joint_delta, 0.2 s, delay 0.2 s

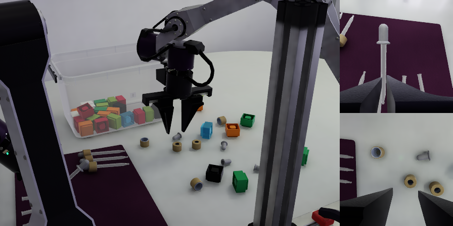R joints 34 128 101 -60 -3 35, 356 -40 64, 0 7 -100, -2 -100 -7, 34. L joints 13 106 59 -54 34 108, 280 253 57, -3 -58 -82, -100 5 1, 5. Camera -355 355 518, 79 -42 -46, -47 -88 0

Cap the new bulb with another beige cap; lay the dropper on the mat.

R504527514492524503501 L500500500500500500495
